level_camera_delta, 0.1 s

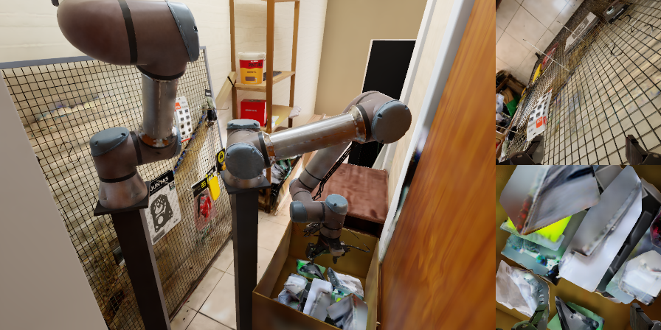R 304 844 758, -1 100 5, -100 -1 -7, 88. L -460 95 1130, -14 87 48, -96 0 -28, 87. Camera 720, 0 46 89, 100 0 0

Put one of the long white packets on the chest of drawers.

R485555433496537500500 L500500500500500500501
